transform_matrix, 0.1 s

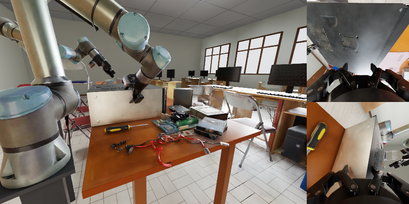R 374 -152 150, -7 80 -59, -5 59 81, 81. L 413 170 252, 52 -38 -77, 22 93 -31, 81. Camera 82 -757 271, 59 77 -24, 79 -61 0
right matrix: -0.996 -0.054 -0.067 0.374 -0.086 0.588 0.804 -0.152 -0.004 0.807 -0.591 0.150; gripper: 0.081
left matrix: -0.827 0.219 0.517 0.413 0.008 0.926 -0.378 0.170 -0.562 -0.309 -0.768 0.252; gripper: 0.081

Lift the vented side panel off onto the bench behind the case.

right matrix: -0.996 -0.053 -0.066 0.374 -0.085 0.588 0.804 -0.152 -0.004 0.807 -0.590 0.148; gripper: 0.082
left matrix: -0.827 0.219 0.518 0.413 0.008 0.925 -0.379 0.170 -0.562 -0.309 -0.767 0.252; gripper: 0.082
